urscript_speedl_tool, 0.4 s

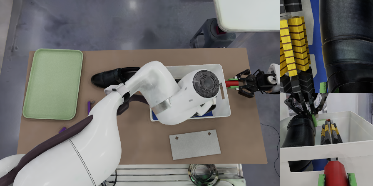R 423 745 222, -100 0 -2, -2 0 100, 29. L 155 719 155, -2 99 13, 6 13 -99, 4. Camera 847, 0 97 23, 100 0 0

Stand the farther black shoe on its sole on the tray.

speedl(in_tool([0.000, 0.000, 0.000, 0.00, 0.00, 0.00]), a=5) # right
rq_move(255) # right
speedl(in_tool([0.000, -0.019, -0.131, 0.00, 0.00, 0.00]), a=5) # left
rq_move(254) # left
